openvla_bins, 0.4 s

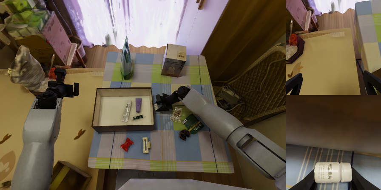R 93 78 919, -69 44 58, -16 -87 47, 44. L -395 -57 753, -9 -40 91, 99 10 14, 89. Base. Head 0 62. Camera 860, 2 -47 -88

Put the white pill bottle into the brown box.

126 104 85 131 126 128 111 128 128 128 128 128 128 251 128 128 128 128 128
